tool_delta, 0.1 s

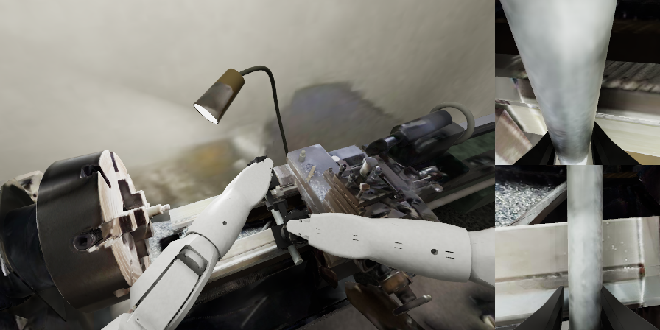R 129 746 382, -1 94 34, 96 -10 28, 28. L 69 760 593, 11 93 36, -94 22 -28, 28. Base. Camera 778, 0 73 69, 100 0 0

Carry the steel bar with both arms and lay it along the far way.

R512505493498503500472 L490495491501498500472
